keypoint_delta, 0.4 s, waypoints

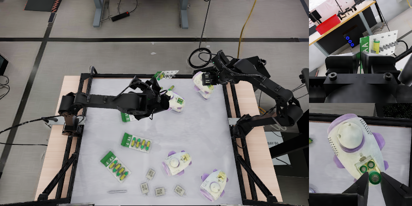R 325 832 514, -5 93 37, 100 2 8, 13. L 1 704 449, 20 21 96, 84 47 -28, 1. Camera 1031, 0 91 42, 100 -1 0

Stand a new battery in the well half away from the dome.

R505510499518501501493500498 L500500500496498501504502499
